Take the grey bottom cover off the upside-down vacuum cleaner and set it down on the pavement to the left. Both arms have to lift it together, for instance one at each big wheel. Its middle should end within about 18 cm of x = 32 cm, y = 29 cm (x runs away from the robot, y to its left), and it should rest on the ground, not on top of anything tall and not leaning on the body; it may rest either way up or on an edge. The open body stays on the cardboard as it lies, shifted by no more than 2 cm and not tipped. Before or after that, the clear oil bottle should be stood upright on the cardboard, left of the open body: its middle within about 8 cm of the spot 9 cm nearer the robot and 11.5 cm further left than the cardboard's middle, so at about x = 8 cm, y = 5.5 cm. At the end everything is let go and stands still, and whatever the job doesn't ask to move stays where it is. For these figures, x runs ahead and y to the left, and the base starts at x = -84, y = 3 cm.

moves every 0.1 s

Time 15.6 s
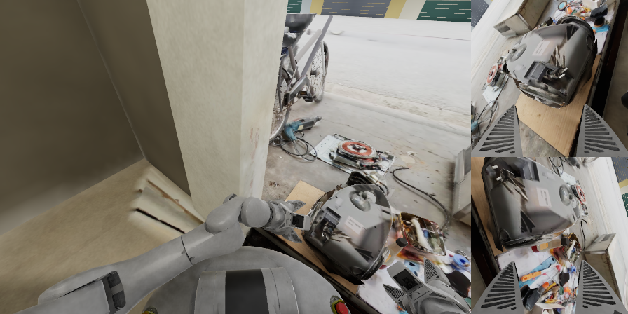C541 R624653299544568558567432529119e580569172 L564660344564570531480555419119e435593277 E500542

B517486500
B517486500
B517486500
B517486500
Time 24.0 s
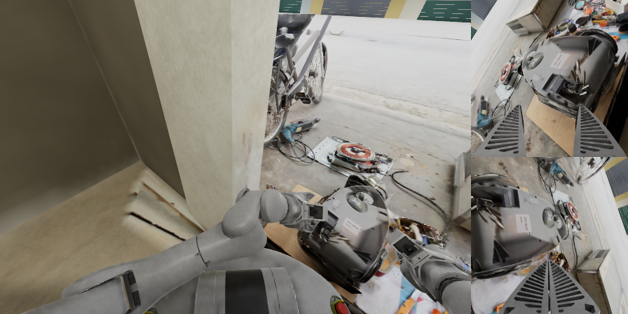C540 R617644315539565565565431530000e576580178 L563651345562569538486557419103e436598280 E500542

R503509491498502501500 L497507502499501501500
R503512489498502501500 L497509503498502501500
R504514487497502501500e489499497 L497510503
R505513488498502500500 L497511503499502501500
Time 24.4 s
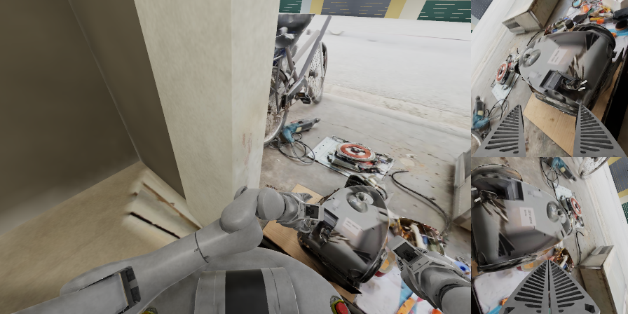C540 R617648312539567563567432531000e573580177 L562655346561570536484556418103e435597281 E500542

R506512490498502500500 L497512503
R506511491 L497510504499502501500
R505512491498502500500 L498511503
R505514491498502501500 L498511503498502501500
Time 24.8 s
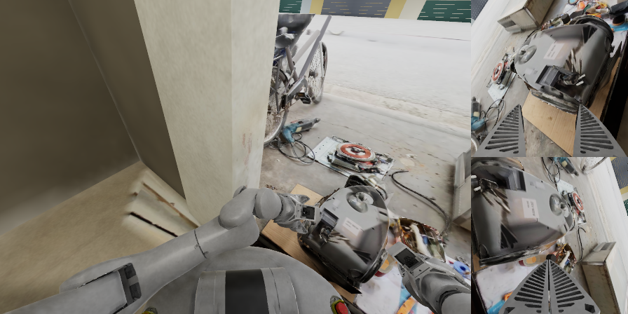C540 R619653308540569560568433531000e571580177 L561659347561572534481554418103e434596281 E500542

R504512492 L499510502
R504511495499502500500 L500510503
R504513495 L501512502499501500500
R503511496 L501510501
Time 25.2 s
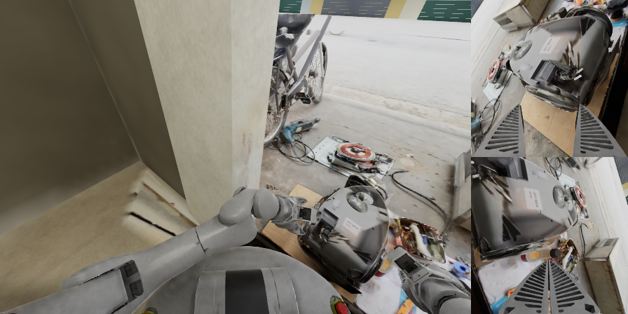C540 R621657306542570558568434530000e570581177 L560664349560573532480553418103e435596282 E500542

R501512499 L502510501
R500514501500501501500 L504512500499501499500
R500511501 L504510498
R499511503 L504509498
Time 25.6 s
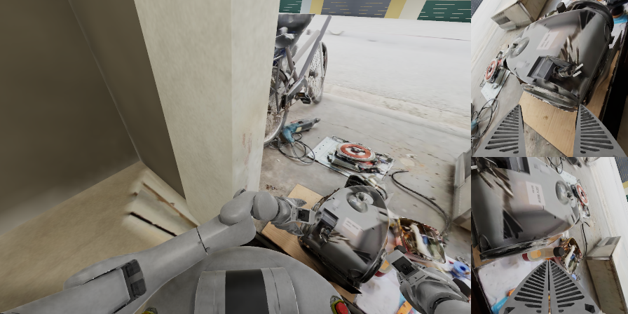C540 R622661306542570558569434530000e569582178 L561668350561573532479553418103e436596282 E500542

R498513504 L505511498
R498515505 L506514497
R498514506 L507514496
R497509504 L505509495
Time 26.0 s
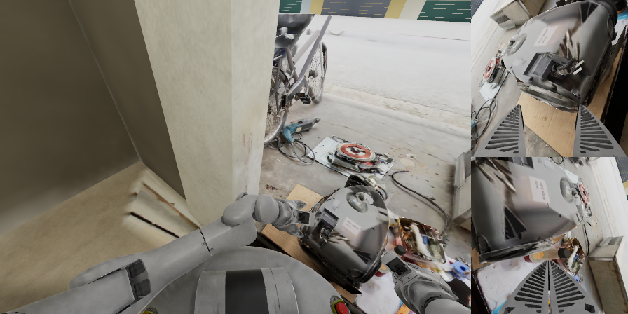C540 R622666308542570558569434530000e568585180 L562672350561573532479553418103e438596282 E500542

R497507504 L506508494
R497509505 L506509494
R497508505 L506508494
R496505506 L506506494
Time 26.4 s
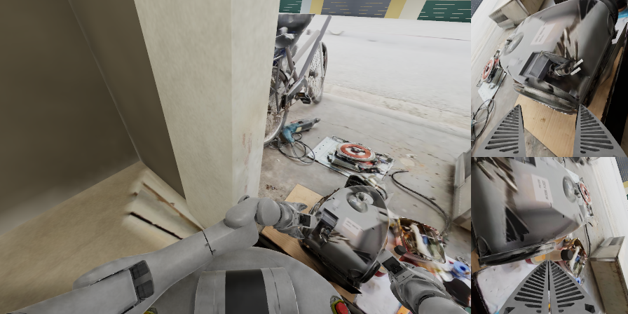C540 R621668309542570558569434530000e568586182 L564674350561573532479553418103e439597282 E500542

R495504507 L508504492
R496503506 L507503492
R497501505 L506502493
R496501504 L505502494
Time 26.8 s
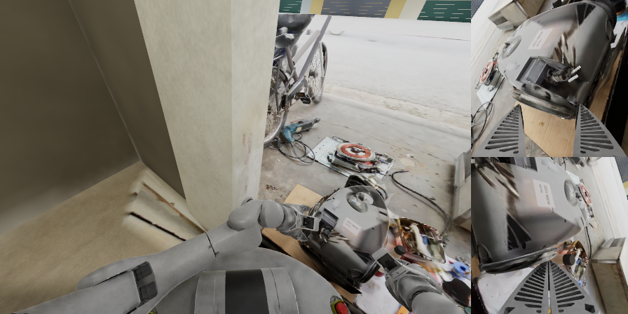C540 R620669312542570558569434529000e568588183 L566675348562572531479553418103e441597282 E500542

R496501504 L504502494
R496501503 L502503496
R495501504 L502502495
R494501505 L503502494
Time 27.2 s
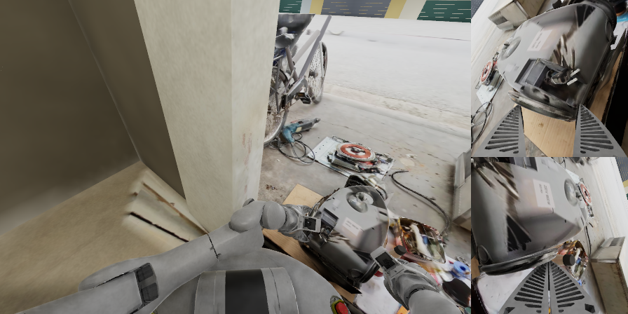C540 R620669312543570557569434529000e568589184 L567675347561572532479553418103e441597282 E500542

R493501506 L504502493
R492501506 L504501493
R491500507 L505501491
R490500508 L506501489
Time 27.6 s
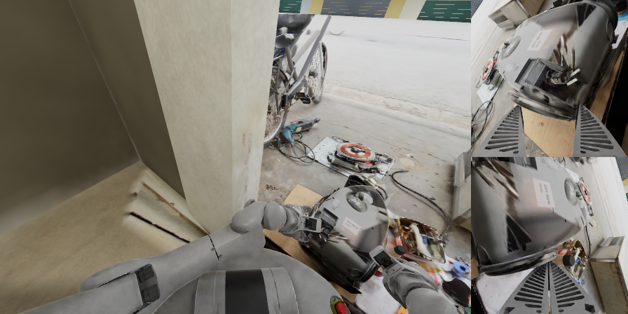C540 R620669312544570557569434529000e568590185 L567675348560573533480554418103e442598281 E500542

R489500508 L507501488
R488500509 L508501487
R487500510 L509500485
R488500510 L509500485
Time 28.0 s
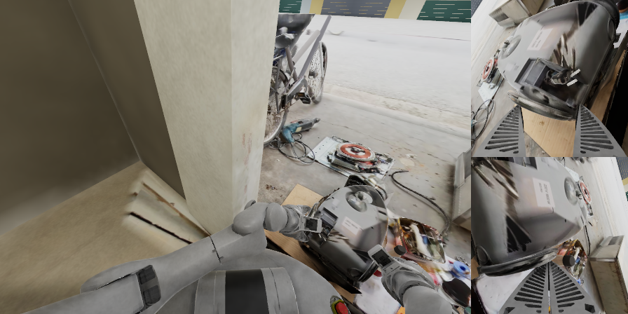C540 R620669313544570556569433529000e568590186 L567675348560573534481554418103e442598281 E500542

R487500510 L510500484498503499500
R486500510 L511500482498503499500
R486500510501498502500 L511500482498503499500
R486500510501497502500 L511500482498503499500
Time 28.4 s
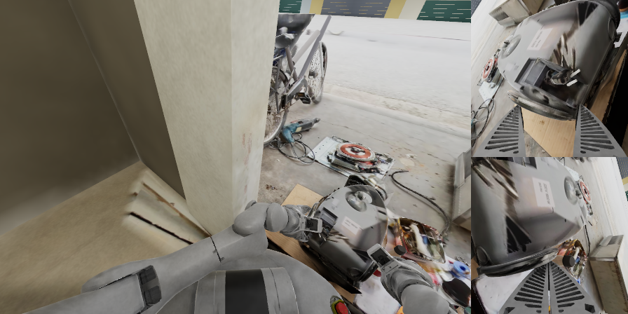C540 R620669313545570556569433529000e568591187 L567675348559573535481554418103e443598281 E500542

R486500509501497502500 L510500482498503499500
R486500509501497502500 L510500482498504498500
R486500509501497502500 L511500482498504498500
R487500509501497502500 L511500482498504498500
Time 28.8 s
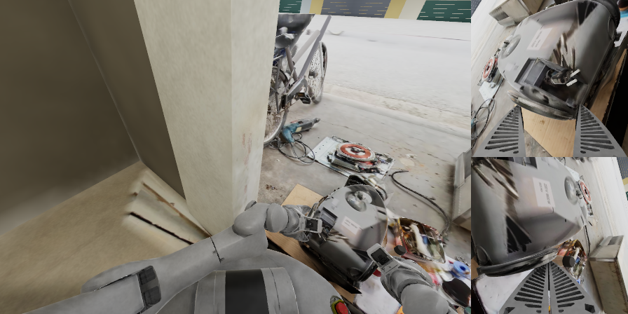C540 R620669313545570555568433529000e569591187 L567675348559573535481554418103e443598281 E500542

R487500509501498502500 L511500482498503498500
R486500509502498502500 L511500482498503498500
R486500509502497502500 L511500482497504499500
R486500509501497502500 L511500482497504499500
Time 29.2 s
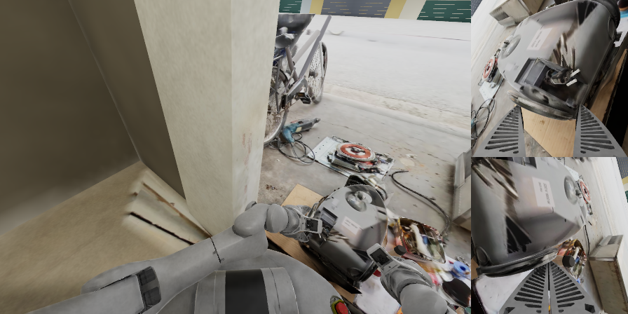C540 R620669313545570555568433529000e568591187 L567675348559573535481554418103e443598281 E500542

R486500509501497503500 L511500482498504499500
R486500509501497503500 L511500482498503498500
R486500509502497503500 L511500482498503498500
R486500509502497502500 L511500482497504498500
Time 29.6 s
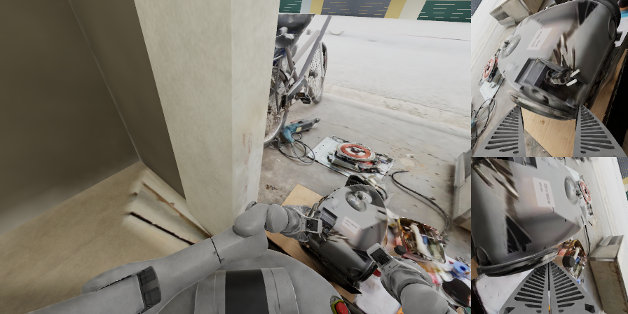C540 R620669313545570555568433529000e569591187 L567675348559573535481555418103e443598281 E500542

R486500509502497502500 L511500482497504499500
R486500509501497502500 L511500482497504499500
R486500509501497502500 L511500482498503498500
R486500509501497502500 L511500482498503498500
